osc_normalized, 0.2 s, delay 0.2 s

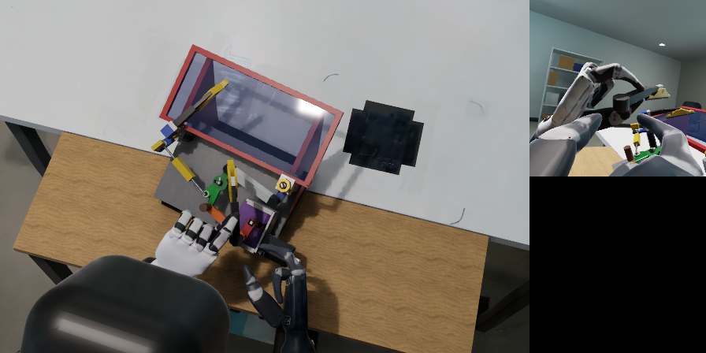R 317 -20 226, 31 89 34, 91 -38 16, 34, tips 2 88 169, 1 141 182, -12 97 120, -32 101 120, -51 103 119. L 366 25 256, 91 -39 14, -27 -29 92, 10, tips -13 113 154, -13 152 159, 5 116 106, 20 117 104, 41 119 105. Camera -16 -147 1315, 39 13 -91, 31 -95 0

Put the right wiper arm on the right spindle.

[0.014, 0.025, 0.011, 0.000, 0.000, 0.000, 0.11, 0.000, 0.000, 0.000, 0.000, 0.000, 0.000, 0.000, 0.000, 0.000, 0.000, 0.000, 0.000, 0.000, 0.000, 0.000, -0.002, -0.002, -0.001, 0.009, -0.005, -0.003, 1.00, 0.000, 0.000, 0.000, 0.000, 0.000, 0.000, 0.000, 0.000, 0.000, 0.000, 0.000, 0.000, 0.000, 0.000, 0.000]
